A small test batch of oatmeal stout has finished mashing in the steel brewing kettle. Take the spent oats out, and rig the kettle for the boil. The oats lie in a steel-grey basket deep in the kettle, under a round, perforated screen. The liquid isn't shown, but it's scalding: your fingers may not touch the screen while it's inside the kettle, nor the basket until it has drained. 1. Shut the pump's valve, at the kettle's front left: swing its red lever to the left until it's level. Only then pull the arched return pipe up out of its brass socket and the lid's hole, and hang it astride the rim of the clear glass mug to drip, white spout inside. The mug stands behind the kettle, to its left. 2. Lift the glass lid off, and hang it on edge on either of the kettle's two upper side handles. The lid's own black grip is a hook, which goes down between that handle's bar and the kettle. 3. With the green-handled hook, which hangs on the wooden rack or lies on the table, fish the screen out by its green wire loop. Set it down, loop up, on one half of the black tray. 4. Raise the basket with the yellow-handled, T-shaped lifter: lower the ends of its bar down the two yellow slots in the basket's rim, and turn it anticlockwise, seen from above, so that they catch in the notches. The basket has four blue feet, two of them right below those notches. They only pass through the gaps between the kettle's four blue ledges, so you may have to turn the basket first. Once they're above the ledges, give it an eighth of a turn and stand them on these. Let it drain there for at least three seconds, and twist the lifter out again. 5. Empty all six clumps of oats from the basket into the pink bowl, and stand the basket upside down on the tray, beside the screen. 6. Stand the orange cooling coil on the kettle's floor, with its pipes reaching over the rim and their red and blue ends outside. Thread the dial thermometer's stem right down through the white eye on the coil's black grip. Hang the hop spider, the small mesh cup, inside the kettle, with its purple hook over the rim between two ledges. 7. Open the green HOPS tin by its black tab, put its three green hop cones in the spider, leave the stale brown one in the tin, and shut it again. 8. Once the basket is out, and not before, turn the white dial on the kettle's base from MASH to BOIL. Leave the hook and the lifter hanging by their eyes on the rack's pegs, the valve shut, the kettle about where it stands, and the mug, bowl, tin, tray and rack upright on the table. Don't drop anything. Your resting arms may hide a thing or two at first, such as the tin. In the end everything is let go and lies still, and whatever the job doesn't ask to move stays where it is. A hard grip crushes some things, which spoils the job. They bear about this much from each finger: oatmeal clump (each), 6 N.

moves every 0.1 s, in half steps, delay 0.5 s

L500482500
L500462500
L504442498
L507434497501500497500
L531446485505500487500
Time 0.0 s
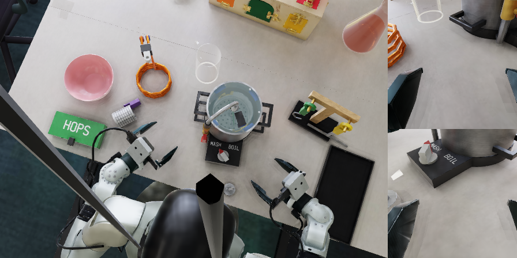C579 R543727266434535567574513566083e558702192 L482727288570531564565508424082e435702216

L550458475508502477500
L570466476511500469500
L577464483513500469500
L561470497512500476500e523522508
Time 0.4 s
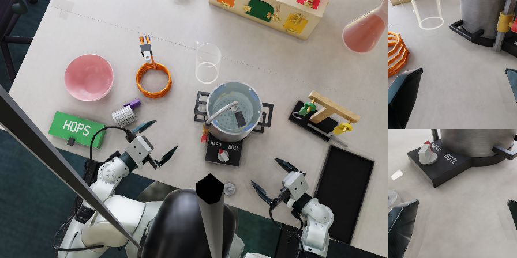C579 R543727266434535567574513566083e558702192 L482721287570531564565508424082e434701216

L542482502507500486500e511518515
L520494502502500495500
L511498500
L504502498
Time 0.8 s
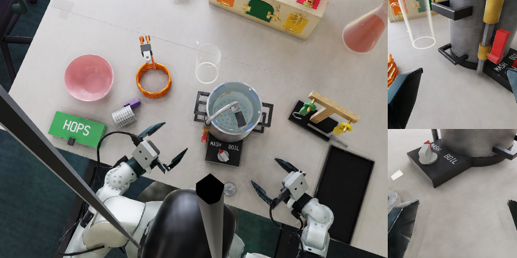C579 R543727266434535567574513566083e558702192 L490714285573519565566502425082e437702213

hold
hold
hold
hold
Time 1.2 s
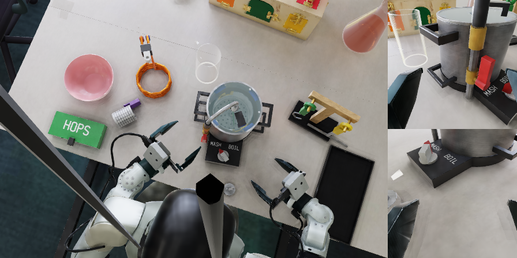C579 R543727266434535567574513566083e558702192 L497710285574509567567500426082e440705215

hold
hold
L517508515502502499500
L534520529
L540522533
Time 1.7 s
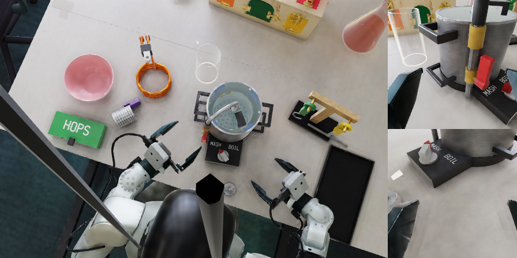C579 R543727266434535567574513566083e558702192 L497711285574510566567499426082e440705215

L536522529
L520514518
L509510511
L487504505
L471498508
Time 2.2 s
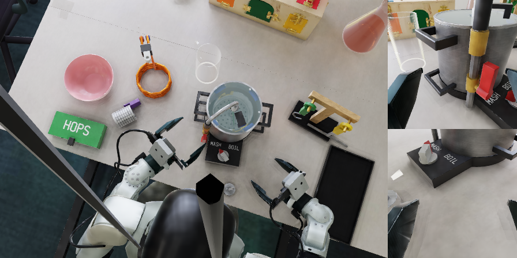C579 R543727266434535567574513566083e558702192 L501711288575507566566500425082e442708219

L458496509
L455494512
L466494512
L470504510
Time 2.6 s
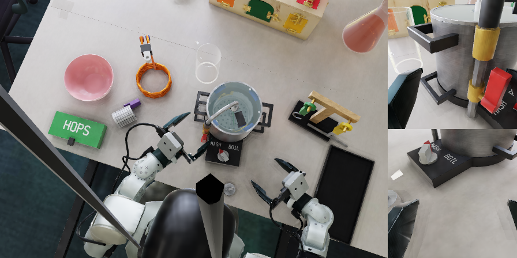C579 R543727266434535567574513566083e558702192 L504713291575509566566500425082e445711223

L471512510
L471514510
L480510508
L483510507
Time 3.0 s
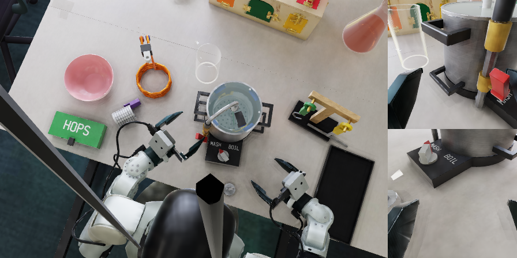C579 R543727266434535567574513566083e558702192 L499713292576510565565500424082e442710222

L485514506
L483518507
L483518507
L484518504
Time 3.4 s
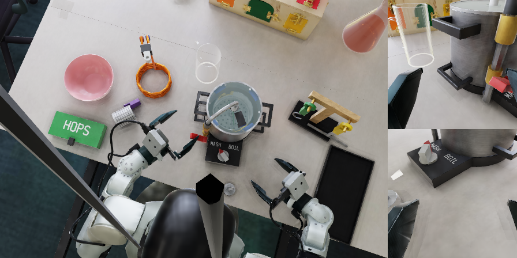C579 R543727266434535567574513566083e558702192 L495714293576508565565500424082e441709222

L489512505
L491508504
L493504503
L493502503
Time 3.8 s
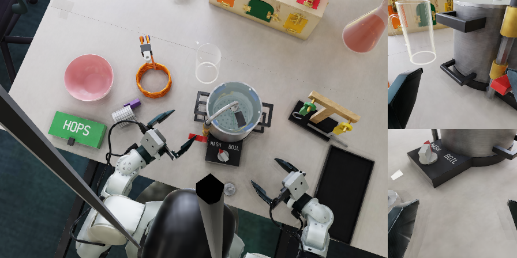C579 R543727266434535567574513566083e558702192 L494716293575508565565500424082e441709222

L494502502
L494502502
L496502502
hold
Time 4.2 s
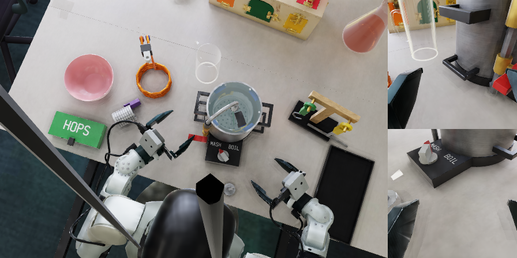C579 R543727266434535567574513566083e558702192 L493718294575508565566500424082e441709222

hold
hold
L487490488
L473480476
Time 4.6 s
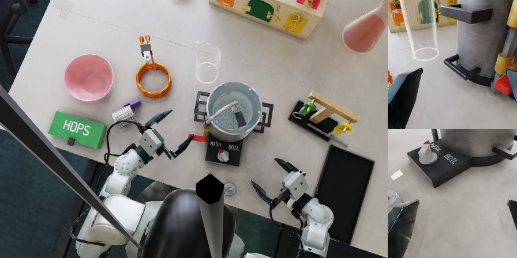C579 R543727266434535567574513566083e558702192 L492718294575508566566500425082e441709221

L477466475502506499460
L490454480505510496460
L514440486505528496463
L531428487503542497482
L556422488502552499493
L568422487500552500500
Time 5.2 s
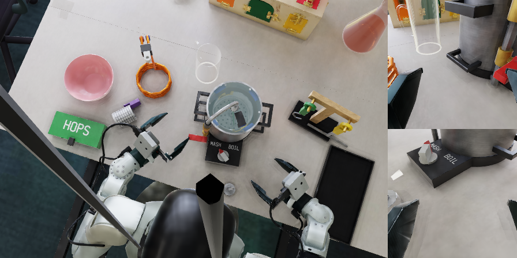C579 R543727266434535567574513566083e558702192 L489718291574511566567499426076e439706220

L557446487496540502500
L540466488494528502500
L520488490496514502500
L509492496500506500500
